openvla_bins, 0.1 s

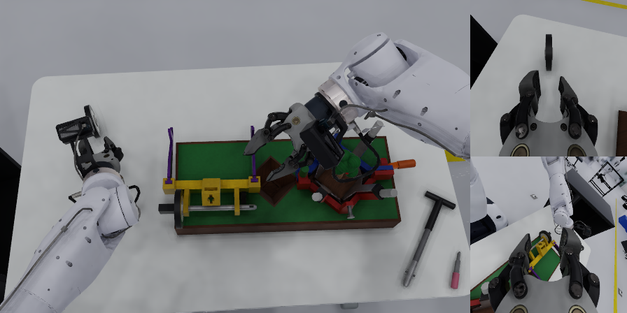R 41 12 758, -79 61 6, -61 -77 -17, 50. L -307 -28 1051, -30 -55 78, 94 -32 13, 34. Camera 1019, 0 -39 -92

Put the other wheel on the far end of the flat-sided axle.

128 128 128 128 128 128 119 127 128 128 128 128 128 80
